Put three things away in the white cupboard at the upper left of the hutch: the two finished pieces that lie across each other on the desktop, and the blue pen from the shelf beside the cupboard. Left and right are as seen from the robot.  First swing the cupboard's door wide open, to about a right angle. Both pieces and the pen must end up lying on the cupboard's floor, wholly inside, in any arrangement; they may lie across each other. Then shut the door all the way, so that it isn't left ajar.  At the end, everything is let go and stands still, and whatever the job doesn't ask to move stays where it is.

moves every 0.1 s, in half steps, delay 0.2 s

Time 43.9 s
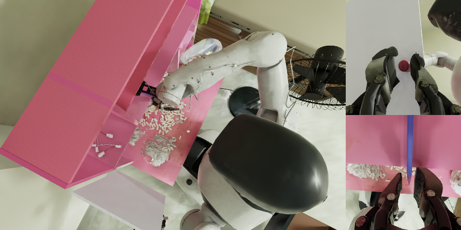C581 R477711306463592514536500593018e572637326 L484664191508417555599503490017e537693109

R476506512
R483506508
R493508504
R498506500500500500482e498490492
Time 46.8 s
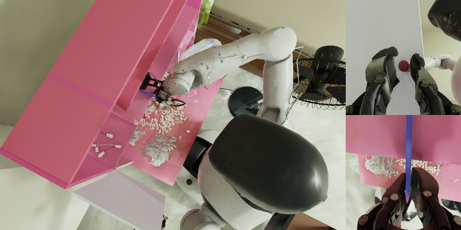C581 R481710305455589496535521591007e582640332 L484664191508417555599503490017e537693109

hold
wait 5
R509498496
R519498493
R540496486502498500494
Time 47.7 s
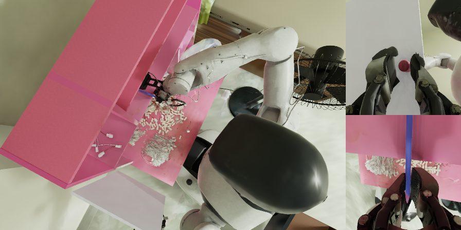C581 R481710305455589497535521591007e583639331 L484664191508417555599503490017e537693109

R553494481504496501494
R560488475507488504494
R562482475510484506494
R559480473512482505494
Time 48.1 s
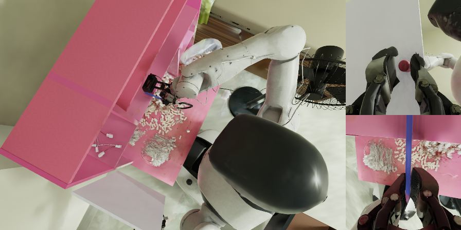C581 R489709301454589498532519593007e589638332 L484664191508417555599503490017e537693109

R557482472514480505494
R532486463509482504494
R510490454505486505494
R487494446505488505494
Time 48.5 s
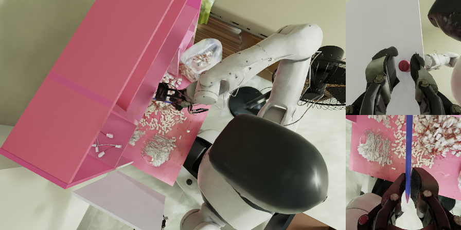C581 R500705296451587499519512597007e598636332 L484664191508417555599503490017e537693109

R475498438504488501494
R468500438502488501494
R467498440500490502494
R469500440500490502494
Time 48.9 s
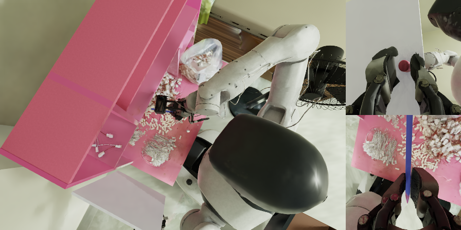C581 R497704285449586497510509599007e593633329 L484664191508417555599503490017e537693109

R466498438502490501494
R466498438502490501494
R463498441502490501494
R457500449500494502494
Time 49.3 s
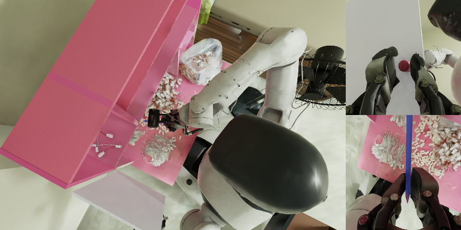C581 R490703272448585495503508600007e581631325 L484664191508417555599503490017e537693109

R448500455
R444502464e446490457
R441502469e449490453
R439502476
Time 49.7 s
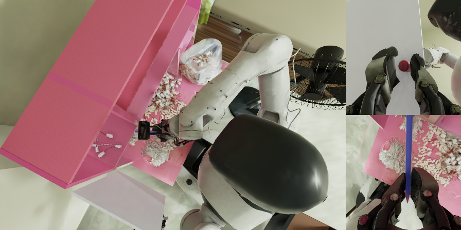C581 R480703262447584493499508600007e569630318 L484664191508417555599503490017e537693109

R438502474
R437504476501502498494
R436504481
R434502489502504500494
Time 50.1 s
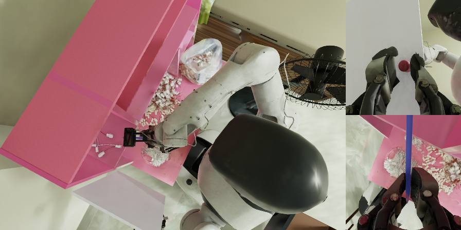C581 R467703256447584494500507600007e559629309 L484664191508417555599503490017e537693109

R432502498504506499494
R430502501506504499494
R431502502506504501494
R433502504504506501494
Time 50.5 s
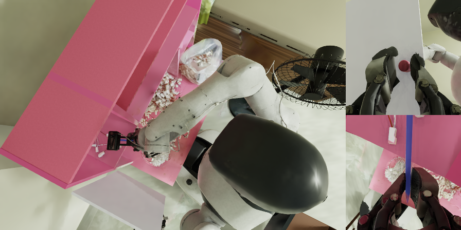C581 R453702254447585497502505600007e550632300 L484664191508417555599503490017e537693109

R433504502504506499494
R441510502503504497494e458544461
R451518502503504495494e459550465
R471526499498502492494
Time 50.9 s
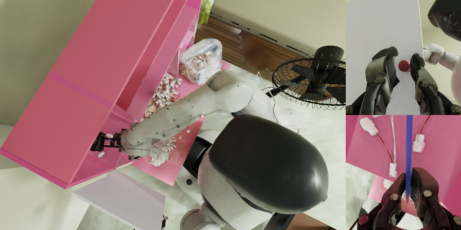C581 R439702255447585502505501600007e542636290 L484664191508417555599503490017e537693109

R485528497498500492494
R495520503
R498514500
R500508502501500498516
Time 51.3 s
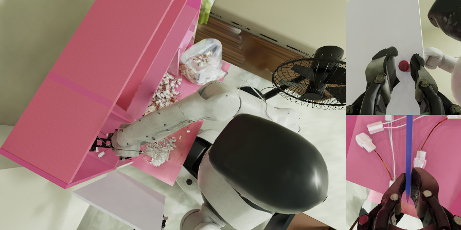C581 R434707255451587502506501600007e536643285 L484664191508417555599503490017e537693109

R500504502501500498516e496512507
R500502500500500500512e496510509
R501502496
R502502501
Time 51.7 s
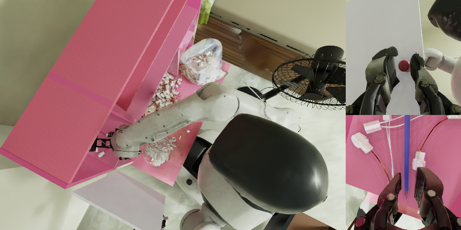C581 R434708255451587504506499600021e536645284 L484664191508417555599503490017e537693109

R501500504
hold
R502490500
R504482499
